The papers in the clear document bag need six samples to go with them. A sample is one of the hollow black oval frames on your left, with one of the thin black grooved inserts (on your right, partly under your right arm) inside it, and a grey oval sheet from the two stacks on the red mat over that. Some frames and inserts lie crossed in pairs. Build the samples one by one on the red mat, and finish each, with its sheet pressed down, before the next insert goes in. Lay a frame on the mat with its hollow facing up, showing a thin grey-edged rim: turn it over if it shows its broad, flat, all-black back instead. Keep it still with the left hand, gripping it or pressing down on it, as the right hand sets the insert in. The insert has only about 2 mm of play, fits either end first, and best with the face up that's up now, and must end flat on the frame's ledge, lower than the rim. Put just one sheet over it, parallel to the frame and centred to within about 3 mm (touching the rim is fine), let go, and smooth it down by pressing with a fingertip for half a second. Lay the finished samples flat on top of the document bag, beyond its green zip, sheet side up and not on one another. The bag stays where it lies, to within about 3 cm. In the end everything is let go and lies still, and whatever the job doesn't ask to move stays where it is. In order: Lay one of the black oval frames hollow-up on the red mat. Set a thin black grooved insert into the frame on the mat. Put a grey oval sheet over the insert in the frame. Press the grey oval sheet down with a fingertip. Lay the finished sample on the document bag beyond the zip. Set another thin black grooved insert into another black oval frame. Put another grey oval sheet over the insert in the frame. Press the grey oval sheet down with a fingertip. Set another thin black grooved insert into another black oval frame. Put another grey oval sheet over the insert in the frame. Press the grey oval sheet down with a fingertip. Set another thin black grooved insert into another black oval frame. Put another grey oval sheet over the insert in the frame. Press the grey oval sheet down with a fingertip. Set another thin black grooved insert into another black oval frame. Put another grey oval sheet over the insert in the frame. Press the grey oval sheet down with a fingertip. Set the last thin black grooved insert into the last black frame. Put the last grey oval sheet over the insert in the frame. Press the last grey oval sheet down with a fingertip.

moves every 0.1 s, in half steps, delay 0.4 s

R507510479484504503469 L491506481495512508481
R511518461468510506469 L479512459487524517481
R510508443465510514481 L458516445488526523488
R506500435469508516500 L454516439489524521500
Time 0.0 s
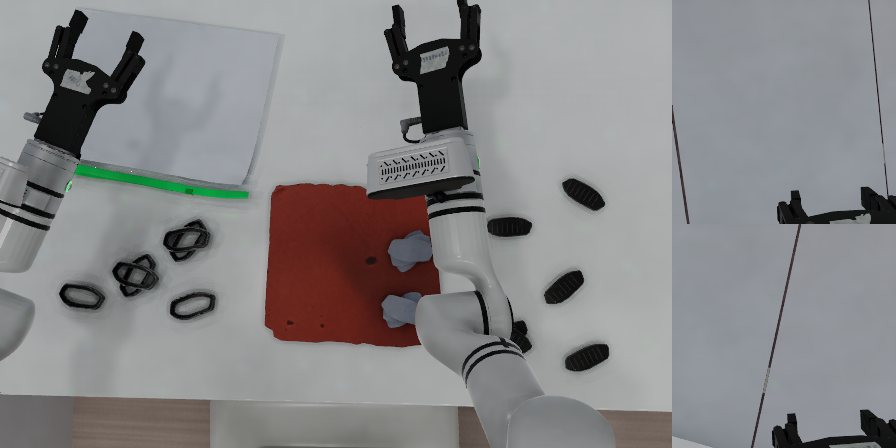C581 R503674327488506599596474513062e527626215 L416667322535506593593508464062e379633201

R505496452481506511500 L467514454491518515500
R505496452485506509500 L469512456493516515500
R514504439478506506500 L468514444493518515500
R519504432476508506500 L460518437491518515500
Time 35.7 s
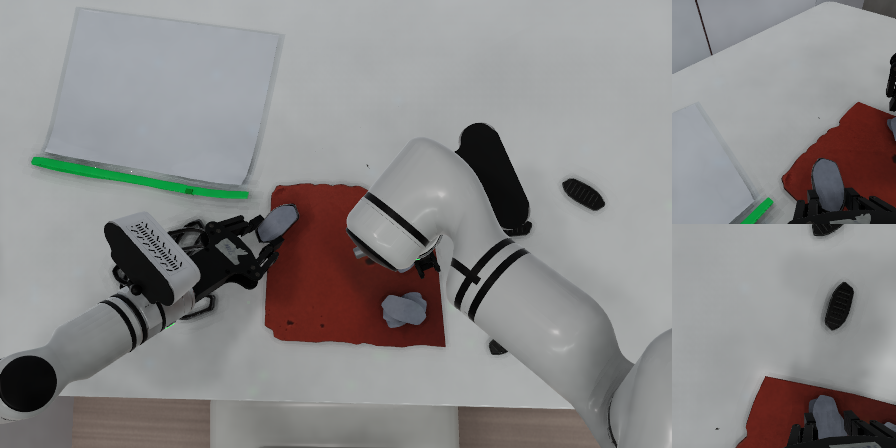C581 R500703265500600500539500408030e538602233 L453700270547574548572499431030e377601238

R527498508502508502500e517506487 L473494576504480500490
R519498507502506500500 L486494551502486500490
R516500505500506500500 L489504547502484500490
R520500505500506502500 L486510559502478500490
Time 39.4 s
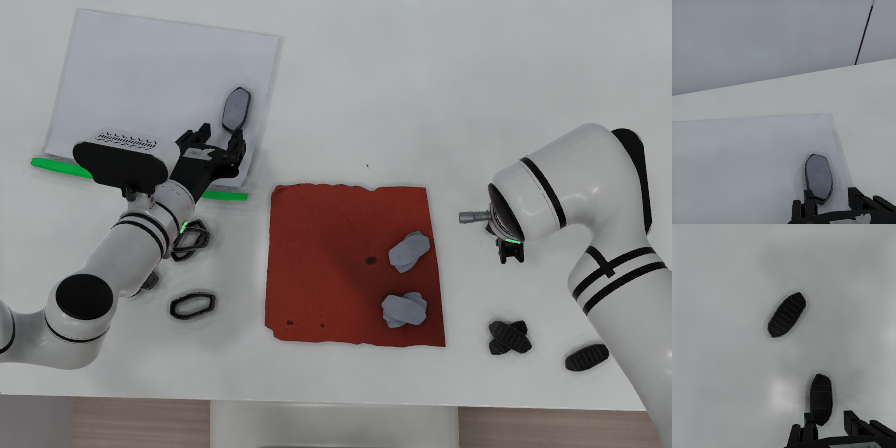C581 R525705269500600500508500400030e548602226 L437702300513574566598500480037e387605238

hold
L493486488500516500500
L486474477500534500500
L463478458500538500507
L452486445500536500507
L461498461498520500505
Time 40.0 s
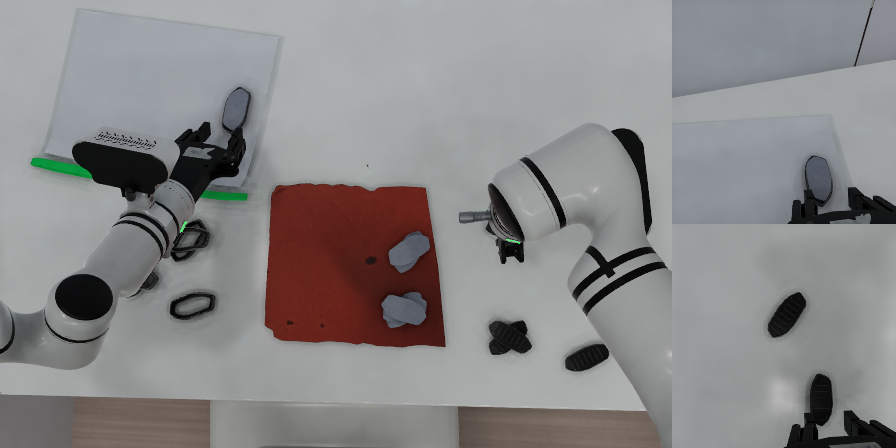C581 R525705269500600500508500400030e548602226 L438701300515573566597500478037e385604238

L463502460496516500500
L464500448498524500500
L456504445498524500500
L454506445498526500500
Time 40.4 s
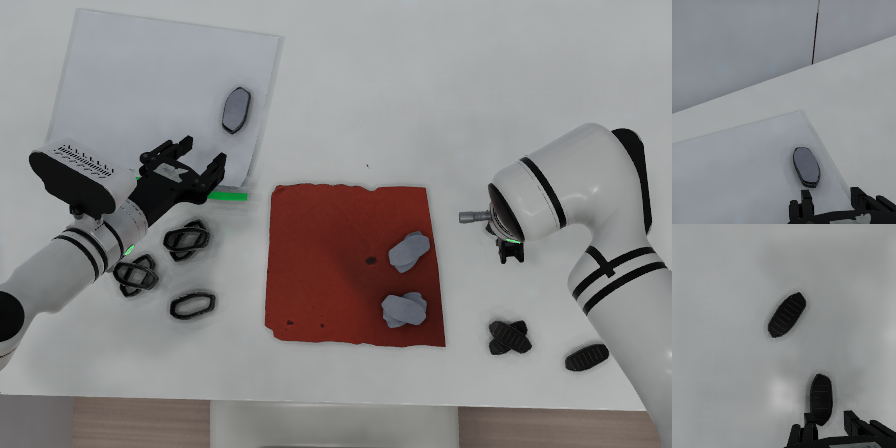C581 R525705269500600500508500400030e548602226 L433697292531573561589500454042e369598235

L452508439498530500500
L457510455498520502500
L461512461498522502500
L473508462500532500500
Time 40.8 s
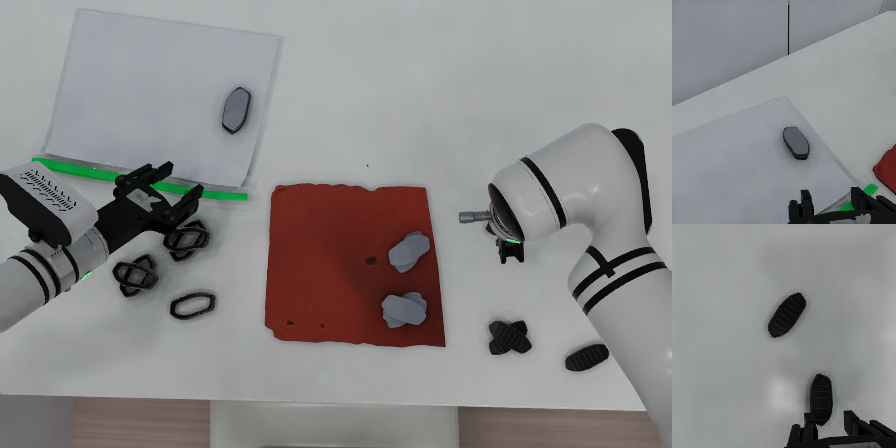C581 R525705269500600500508500400030e548602226 L427697283542573554579500439043e357597227

L470514470496516500500
L478512473494518498500
L488506473498532500500
L485508483498520500500
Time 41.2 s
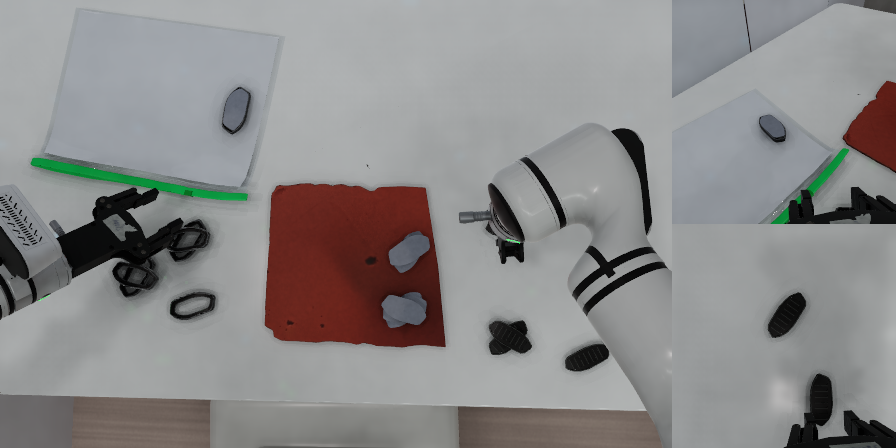C581 R525705269500600500508500400030e548602226 L421697274553572545564501423043e348599214

L491508483498522498500
L493506482498530498500
L493506488496520498500
L498504494498520500500
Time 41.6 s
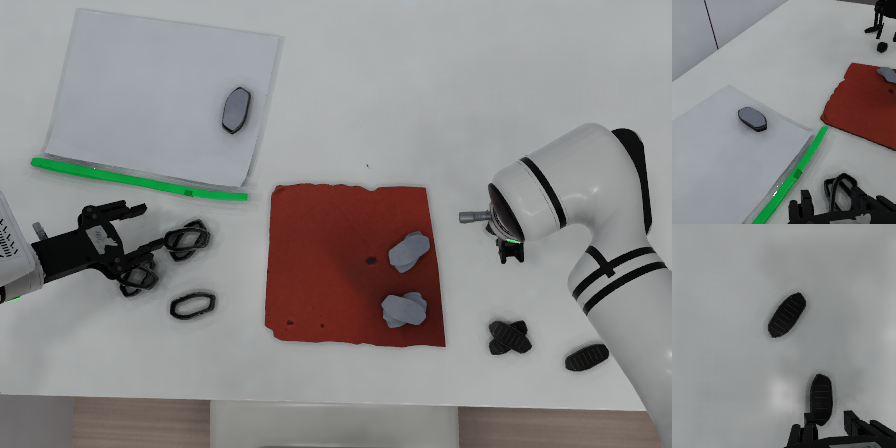C581 R525705269500600500508500400030e548602226 L416698269559573534549501413043e346603206

L499504490500528500500
L500502494500522498500
L498504496498508498500
L498506494
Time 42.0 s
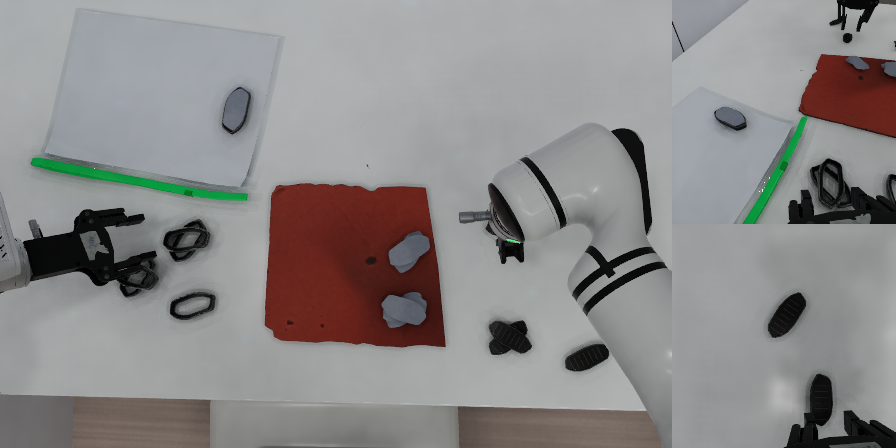C581 R525705269500600500508500400030e548602226 L414700266564573523533500406043e348606208

L500504494
L502502496
hold
hold
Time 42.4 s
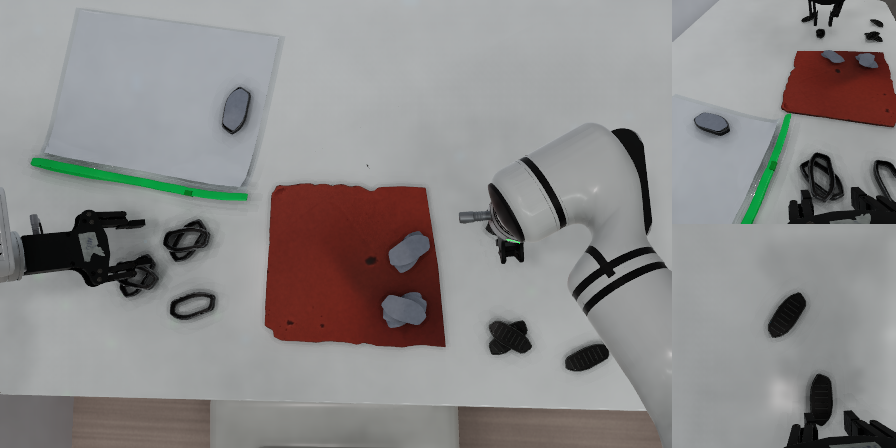C581 R525705269500600500508500400030e548602226 L413701264566573515522500402043e351607212

hold
hold
hold
hold
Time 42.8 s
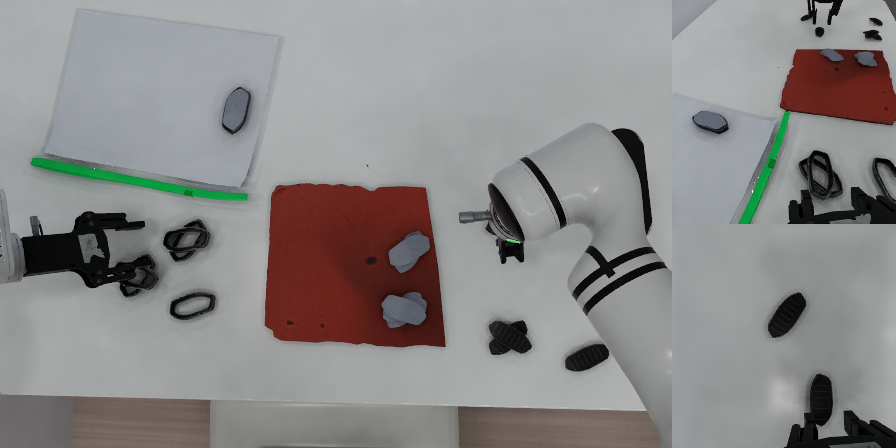C581 R525705269500600500508500400030e548602226 L413701264566573515521500402043e351608212

hold
R514514503 L518512505
R528526504 L539524507
R526532500 L541528507
R520532497 L532528506
R508526497 L516524505
R504520496 L508518503
R498512496 L502510502
R498508496 L502504502
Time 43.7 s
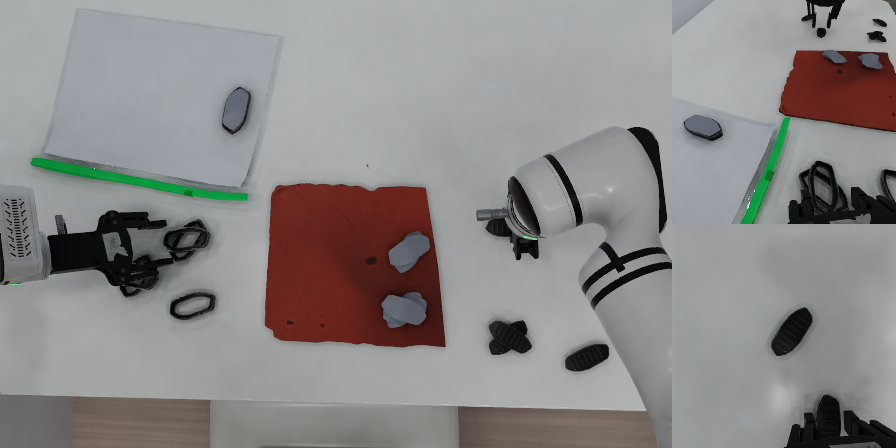C581 R530710270500600501509501400030e547604226 L419706265567573515522499402043e355611213

R500504496
R500502496
R500502496498500502485 L502498502500502500478
R498502496498500502485 L502498502500502500478
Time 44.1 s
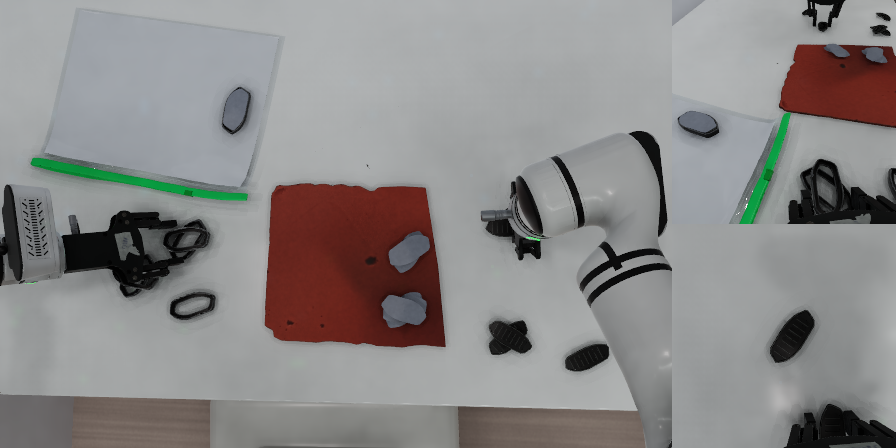C581 R530713270500600501508501400030e546605226 L420709265567573515522500402043e358613214

R500502498500500500490 L500500502500502500486
R498500498500498500495 L500500500500500500492
R498492500500498500495 L500490500500500500492
R500482500500500500495 L498480500500500500492
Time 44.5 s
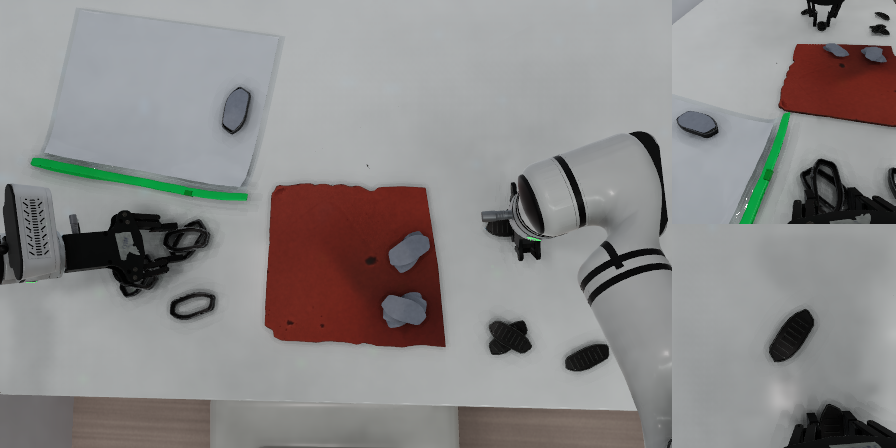C581 R530713270500600500508500400023e546605226 L420709265567573514521499402033e358613215

R486470499500494500505 L508470497500494502490
R470462498500486500500 L520464495500486502490
R446466498500482500500 L543470487502488500490
R435474494500482500500 L555482484502488502490
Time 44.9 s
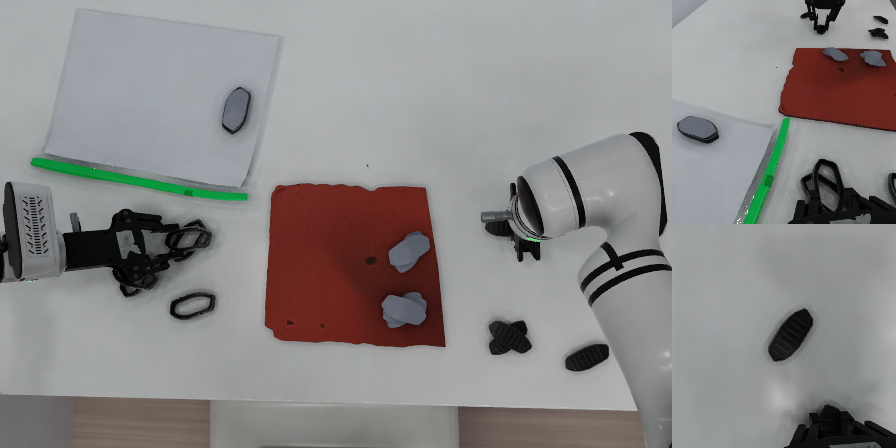C581 R530712270500600500508500400021e546605226 L421707265567573514521499402030e357612215

R445484494500486500500 L549488485502492500490
R445490492500488500500 L551492488504496500490
R437490492500488500500 L557504490502492502490
R423490491500486500500 L571502487502492500490
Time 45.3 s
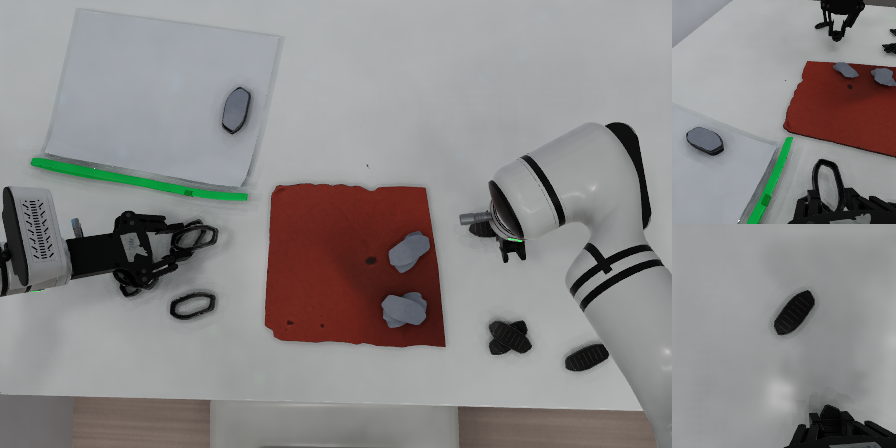C581 R523706269500600500516500401021e547602227 L427702264565573520531499405030e352607213

R452494495500490500500 L550498493
R453496493500490500500e476512508 L544502493504498500490
R443496492500490500500 L548512495502492502490
R417494488500488502500 L563510488502494502490
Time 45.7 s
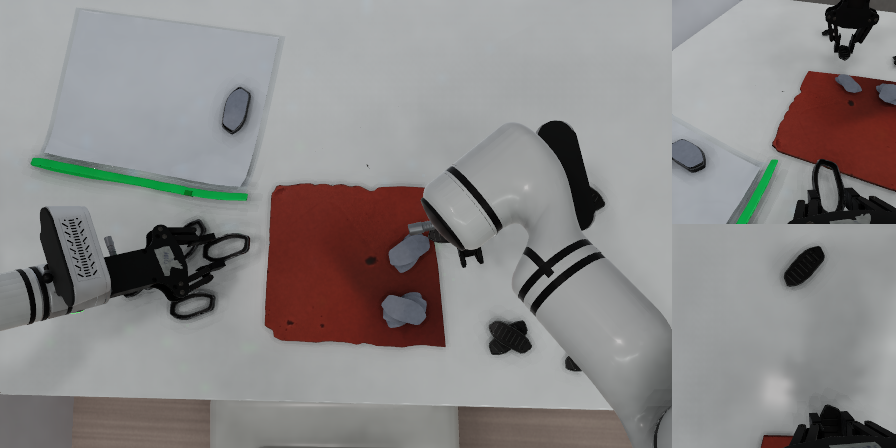C581 R510703268500600500523500403021e543602230 L438701261563574525539499408029e353604218

R449496493500492500500 L544504495
R451498493500490500500 L536506494502498500490
R443500492500490500500 L534514496500492500490
R425500487500486500500 L544516493500492500490
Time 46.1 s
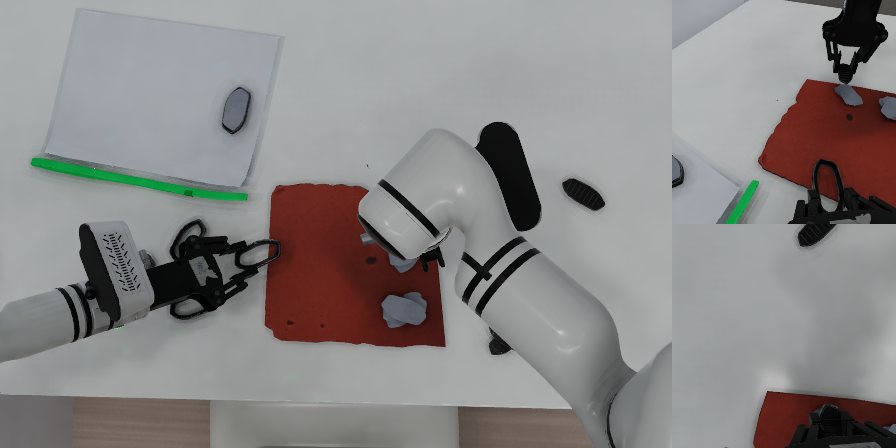C581 R499703266500600500530500405021e537604232 L448703260561574529544499410029e362602228

R455500493500492500500 L530510496
R459500493500492500500 L522512496
R457502493500490498500 L518518501
R449502490500488500500 L520518499
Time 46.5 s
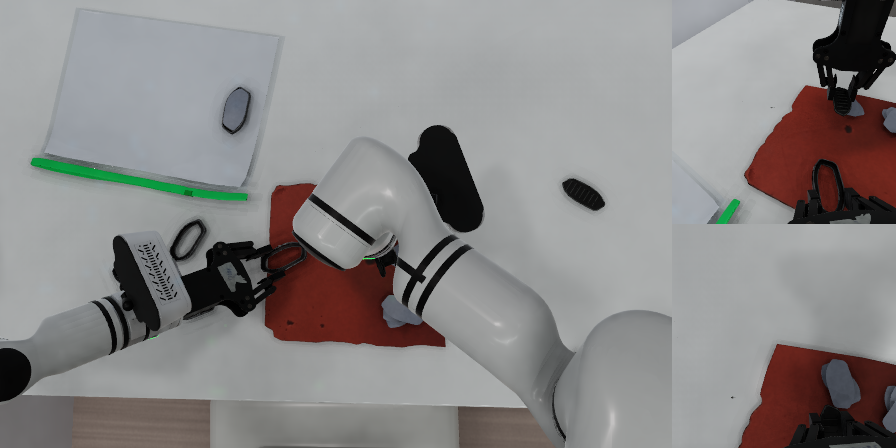C581 R487702265499600500536501407021e529605235 L456705258559573533549499413029e371603234

R476502496500494500500 L512512499
R482502497500492500500 L506510502
R480502497500490498500 L504510504
R476502496500488500500 L504510502
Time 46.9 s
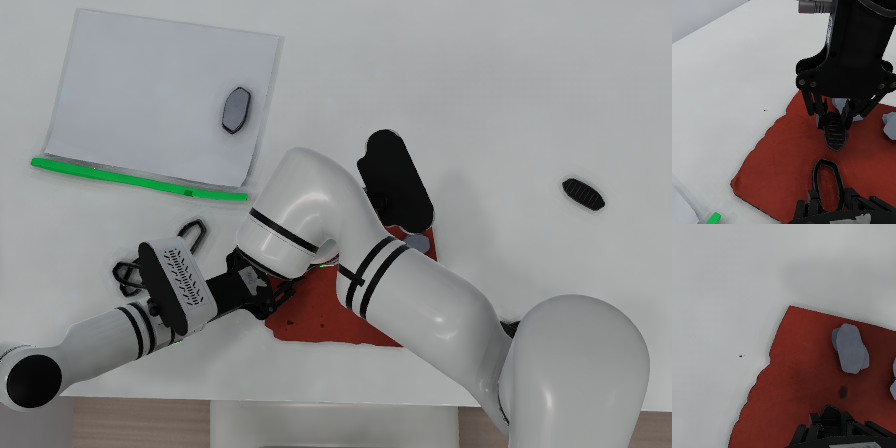C581 R477702263499600500542501409021e521605237 L460708258559573533550499413029e376606235

R488502497500494500500 L502506500
R492504497 L500504498
R488504497 L498504498
R488502497 L498504498
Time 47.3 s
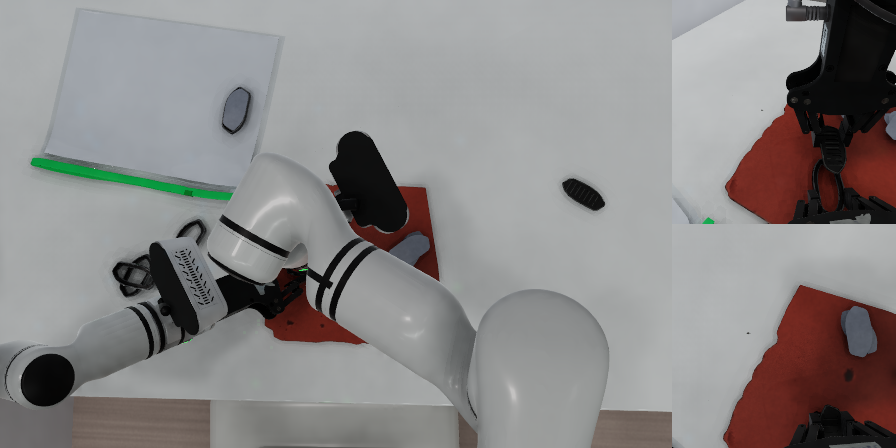C581 R472703262499600500548500412021e517605237 L462710258559573534550500413029e378608234

R490502499 L498504498
R490504499 L498504498
R490504497 L498504498
R494502498 L498504498
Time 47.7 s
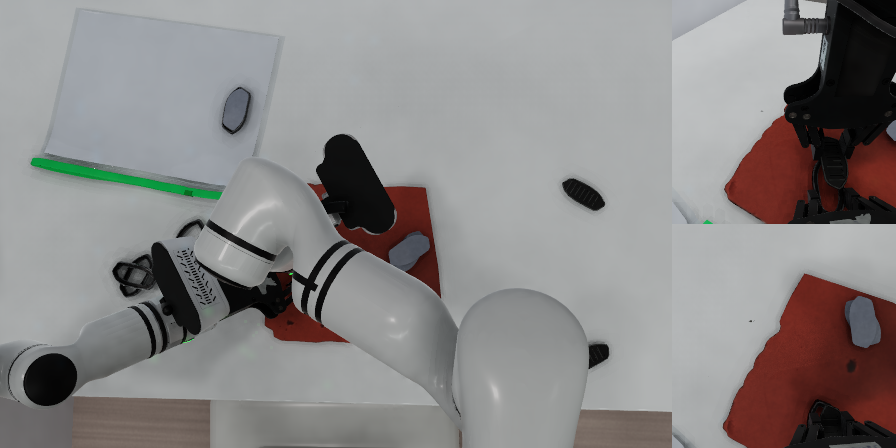C581 R470703261499600500549500413021e515606237 L462710258559573534550500413029e378608234

L498504498
L498504498
L498504498
L498504498
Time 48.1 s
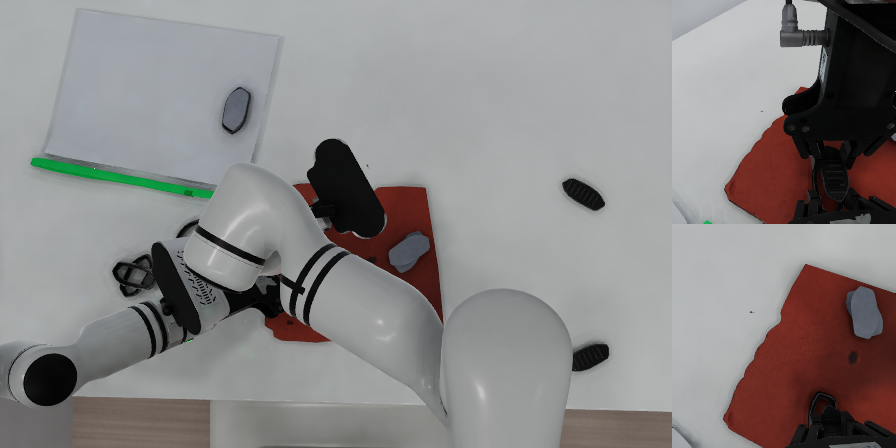C581 R468704260499600500549500413021e513606237 L462710258559573534550500413029e378608234

L498504498
L498504498
L498504498
R502512500504500494500 L498504498
R502524500507500487500 L498504498
R500526496507498487500 L498504498
R500522498507498487500 L498504498
R502516500503500492500 L498504498
R500512498 L498504498
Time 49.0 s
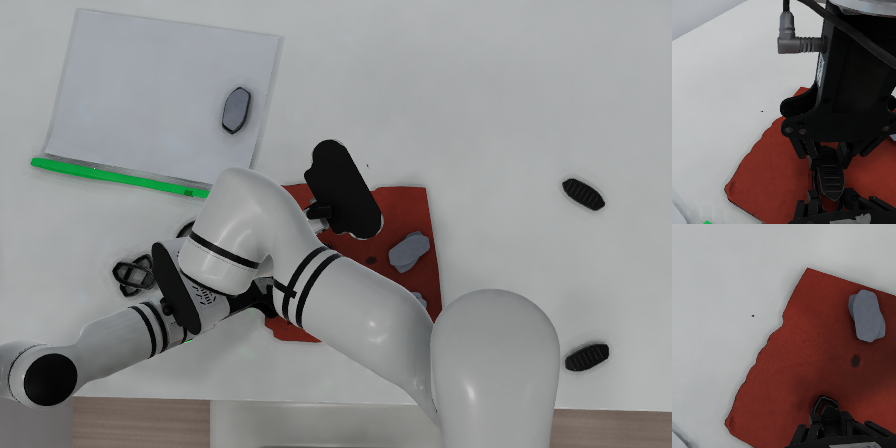C581 R468705261503600502549501413021e511607237 L462710258559573534550500413029e378608234

R498506498 L498504498
R494502494e492488507 L498504498
R496500496e494488506 L498504498
L498504498
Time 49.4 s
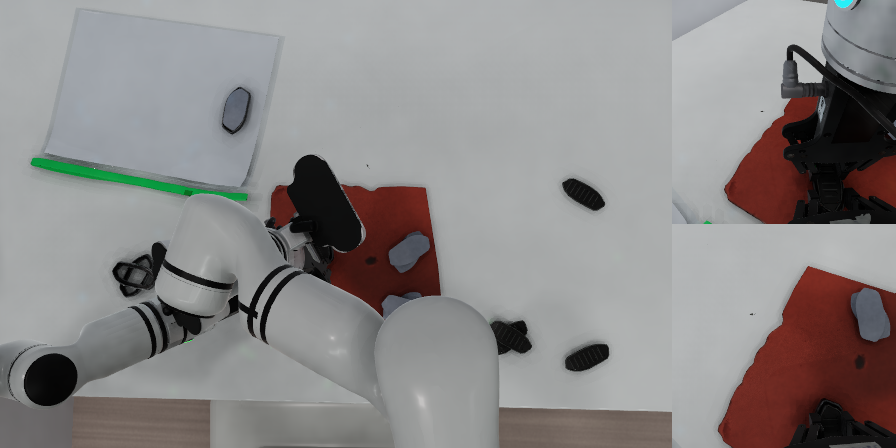C581 R468709261509599506550500413021e505608236 L462710258559573534550500413029e378608234

R500498500500500500514 L498504498
R500498500500500500507 L498504498
L498504498
L498504498
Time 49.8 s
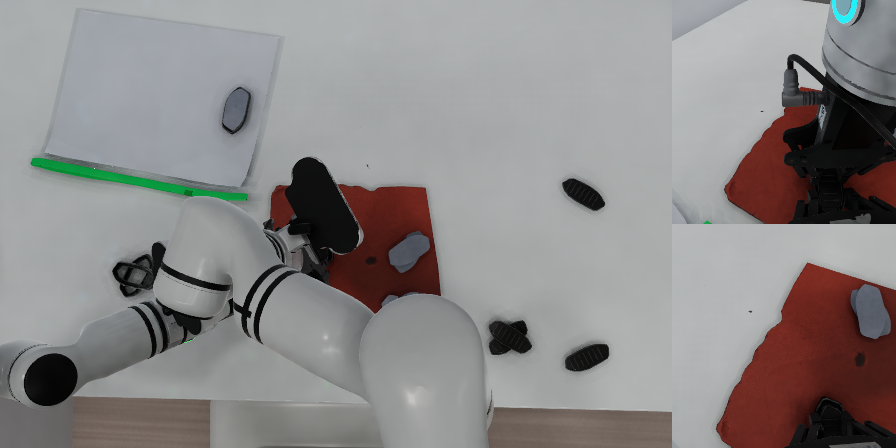C581 R468710260510599506549500413021e504607236 L462710258559573534550500413029e378608234

L498504498
L498504498
L498504498
R500492500493500513500 L498504498
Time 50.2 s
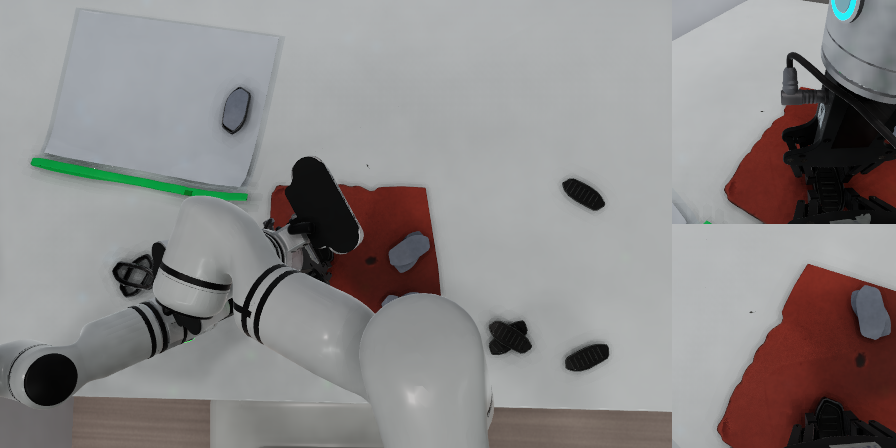C581 R468710261510599506549500413028e505607236 L463710258559573534550500413029e378608234

R500484500486500523500 L498504498
R523474512493500517500 L498504498
R539470515498496506500 L498504498
R555472508500492500504 L498504498
R565478508 L498504498
R552486502500496500500 L498504498
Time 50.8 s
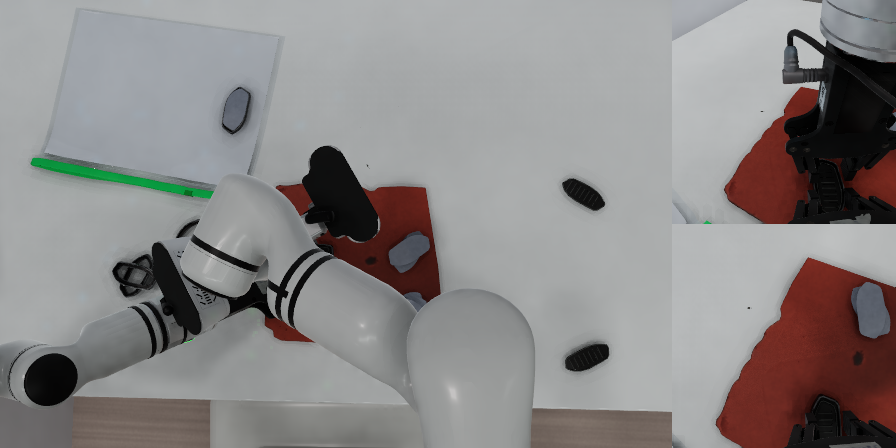C581 R469708260501600500550500414028e511606237 L463710258559573534550500413029e378608234

R548492499 L498504498
R544496495500496500500 L498504498
R544498497500496500500 L498504498
R526500498 L498504498
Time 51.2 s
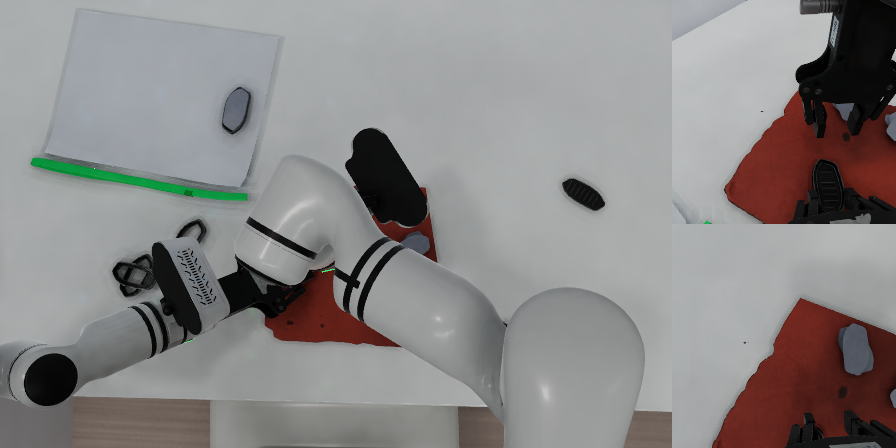C581 R479703262500600500553500415031e523603238 L463710258559573534550500413029e378608234

R522502498500496500500 L498504498
R520504497 L498504498
R520504497 L498504498
R516502497500498500500 L498504498
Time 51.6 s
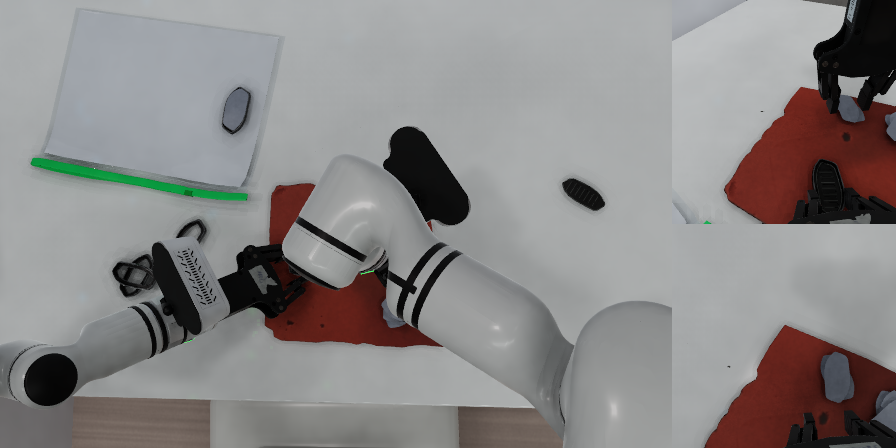C581 R488702262500600500556500417031e531602236 L463710258559573534550500413029e378608234

R514502499 L498504498
R514506499 L498504498
R512510499 L498504498
R510508499 L498504498
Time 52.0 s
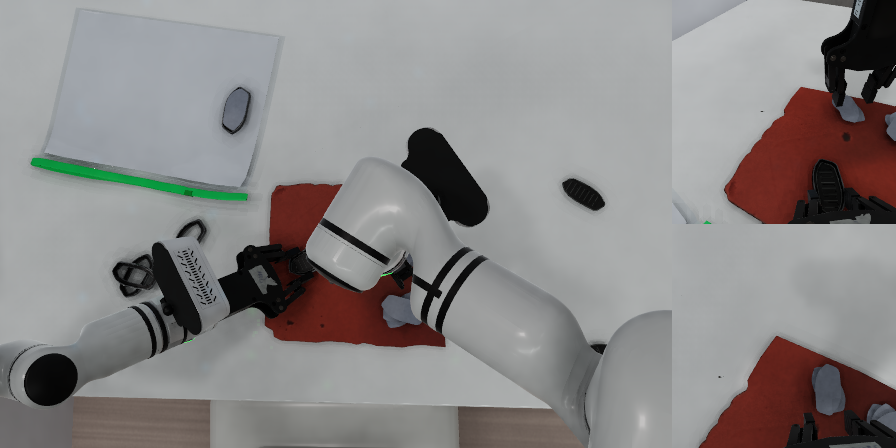C581 R492702261500600500557500418031e534602235 L463710258559573534550500413029e378608234

R506504502 L498504498
R504502504 L498504498
L498504498
L498504498
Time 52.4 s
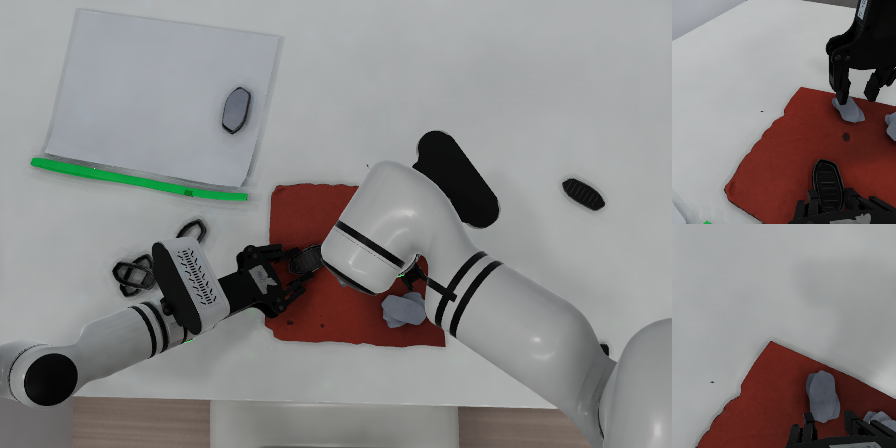C581 R494703260499600500558500418031e536602234 L463710258559573534550500413029e378608234

L498504498
L498504498
L498504498
L498504498
R508510505 L498504498
R517520511 L498504498
R519520511 L498504498
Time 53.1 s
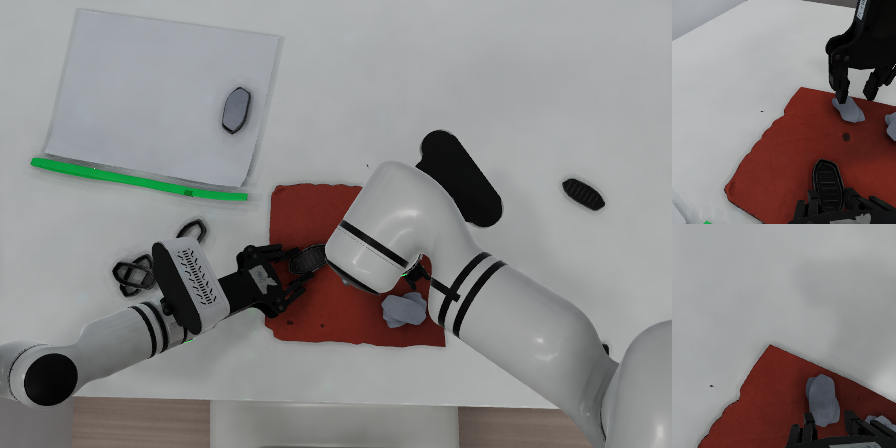C581 R495704261500600500558500418031e536602234 L463710258559573534550500413029e378608234

R513518507 L498504498
R506516504 L498504498
R506514502 L498504498
R504512502 L498504498
R502514500 L498504498
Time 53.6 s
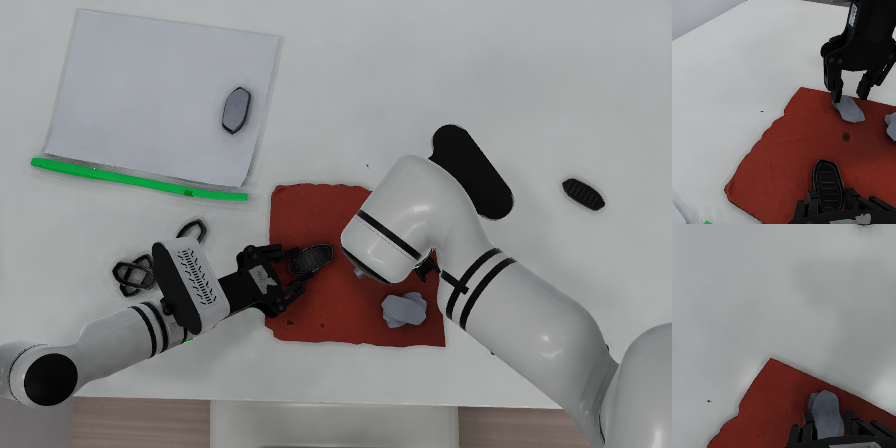C581 R498707263500600500558500419031e536603233 L463710258559573534550500413029e378608234

R500514500 L498504498
R500510498 L498504498
R500504498 L498504498
R500504498 L498504498
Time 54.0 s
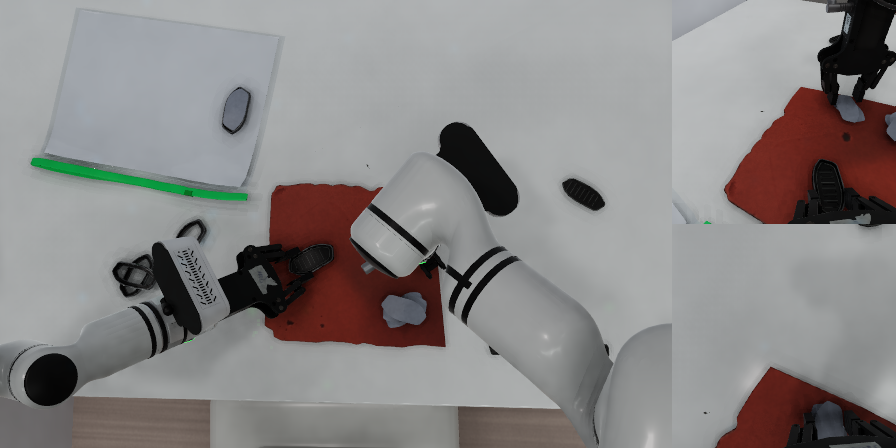C581 R499710264500600500558500419031e536604233 L463710258559573534550500413029e378608234

L498504498
L498504498
L498504498
L498504498
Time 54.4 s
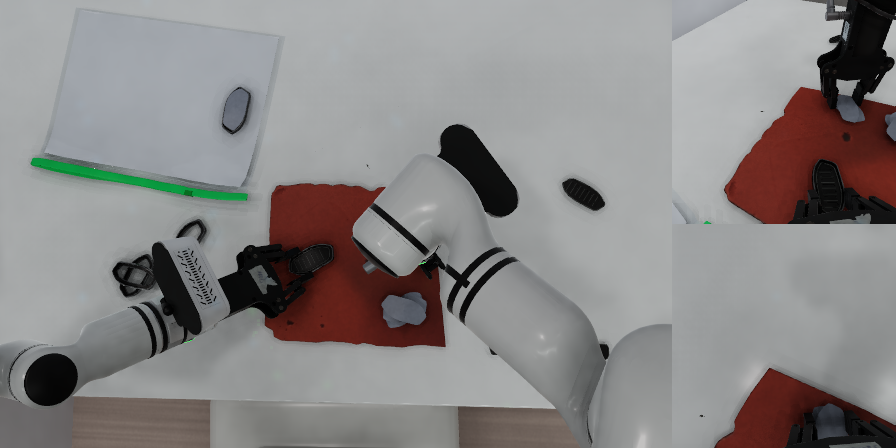C581 R499711264500600500558500418031e535605232 L463710258559573534550500413029e378608234

L498504498
L498504498
L498504498
L498504498
R500498500 L498504498
L498504498
R500498500500498500487 L498504498
R500498500500498500487 L498504498
R500498500500500500491 L498504498
R500498500500500500494 L498504498
R500498500500500500494 L498504498
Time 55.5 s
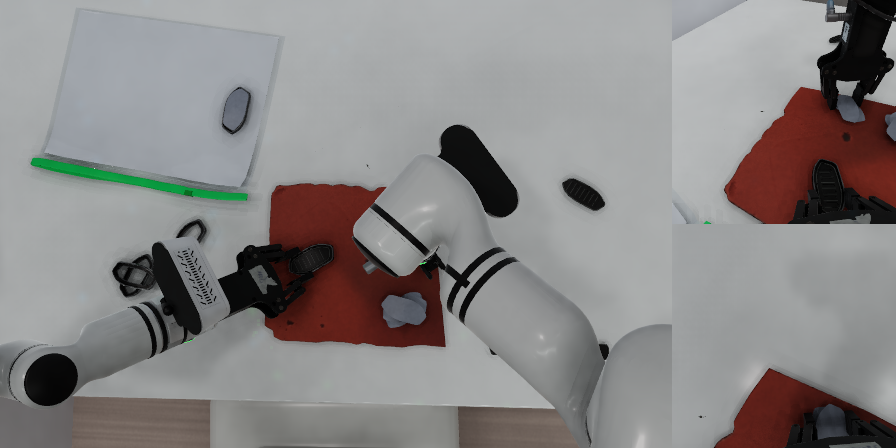C581 R499712264500600500558500419029e535605232 L463710258559573534550500413029e378608234

R500500500500500500494 L498504498
R500500500500500500504 L498504498
L498504498
L498504498
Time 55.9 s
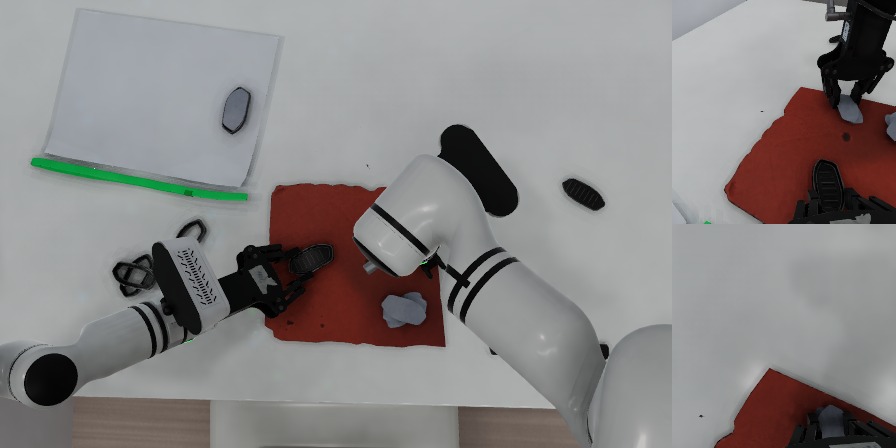C581 R499712264500600500558500419024e535605232 L463710258559573534550500413029e378608234

L498504498
R500492500 L498504498
R500482500 L498504498
R490468501500502500500 L498504498
R478458504500506500500 L498504498
R454462503500506502500 L498504498
R436470502502506500500 L498504498
R450484497 L498504498
R448494498500500502500 L498504498
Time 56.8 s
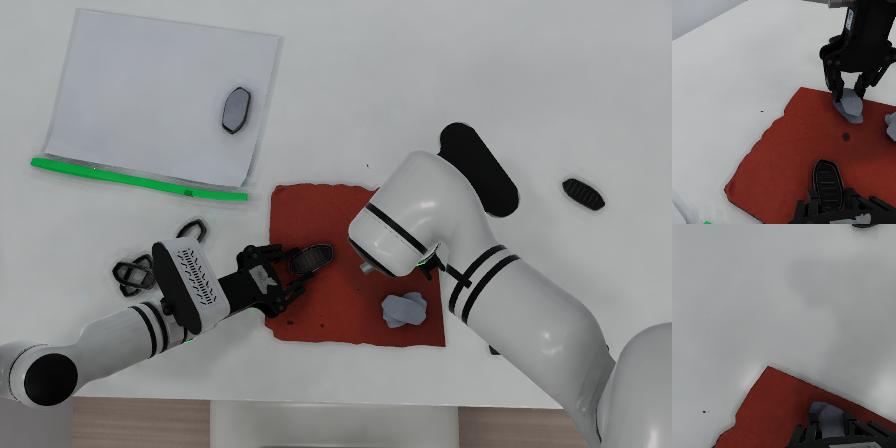C581 R498707263500600499557499418024e535603233 L463710258559573534550500413029e378608234

R442498498 L498504498
R440496498500502502500 L498504498
R452500497500504500500 L498504498
R460504499500506498500 L498504498
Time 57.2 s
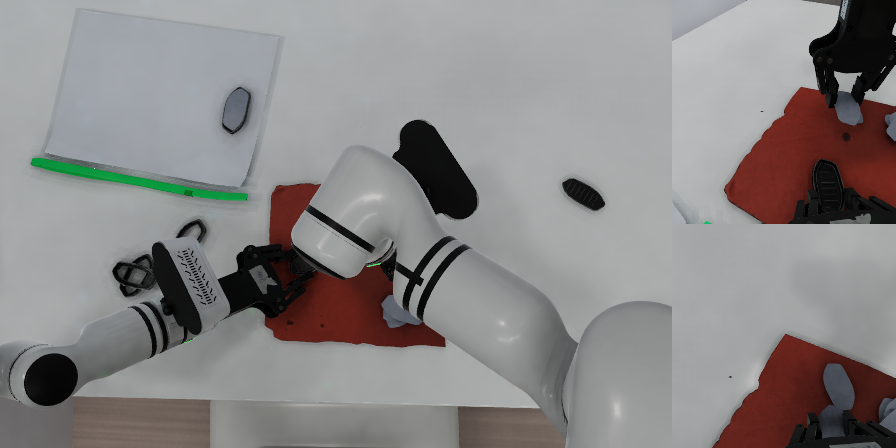C581 R488702263500600500553500415024e530602236 L463710258559573534550500413029e378608234

R460504497 L498504498
R476502500 L498504498
R482504499 L498504498
R484504497 L498504498
